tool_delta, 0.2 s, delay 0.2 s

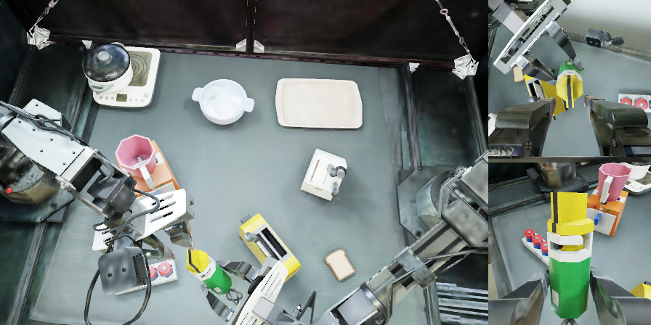R -41 707 101, -70 54 47, 56 0 83, 38. L -89 615 130, 44 85 -29, -89 38 -25, 31. Camera 877, 2 91 41, 100 -2 0

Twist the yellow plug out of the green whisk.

R501500499500500500462 L497501509500500500499
